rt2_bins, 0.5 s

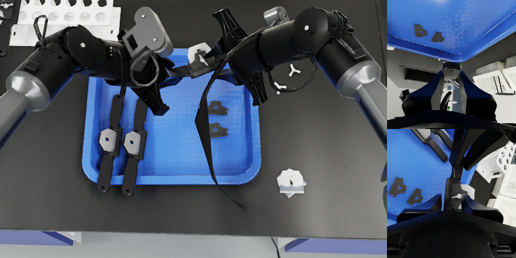R 380 -36 149, 19 61 -77, 74 43 52, 31. L 370 42 135, 26 -66 -71, 90 43 -7, 23. Camera -3 0 846, 35 0 -94, 1 -100 0

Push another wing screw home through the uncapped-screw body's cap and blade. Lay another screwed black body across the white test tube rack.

0 128 128 129 128 128 128 166 128 127 129 127 128 129 255
